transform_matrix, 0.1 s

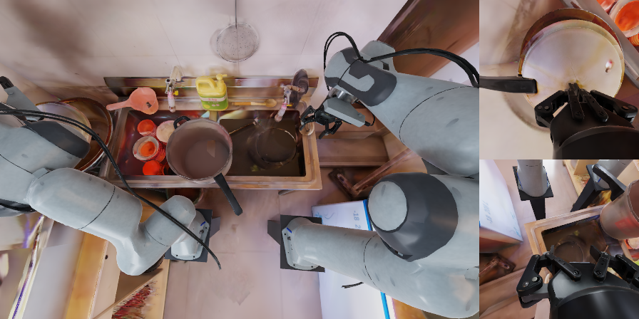R 415 -243 235, -43 30 -85, 29 94 19, 87. L 376 955 199, 18 24 -95, -64 -71 -30, 9. Camera 83 20 911, 28 4 -96, 7 -100 -2
right matrix: -0.856 0.290 -0.428 0.415 0.168 0.939 0.300 -0.243 0.489 0.185 -0.852 0.235; gripper: 0.087
left matrix: 0.744 -0.642 0.184 0.376 -0.667 -0.705 0.239 0.955 -0.023 -0.301 -0.953 0.199; gripper: 0.009

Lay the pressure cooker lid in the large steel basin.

right matrix: -0.856 0.289 -0.427 0.415 0.167 0.939 0.300 -0.243 0.488 0.186 -0.853 0.235; gripper: 0.088
left matrix: 0.784 -0.588 0.202 0.388 -0.621 -0.742 0.251 0.979 0.002 -0.322 -0.947 0.158; gripper: 0.000
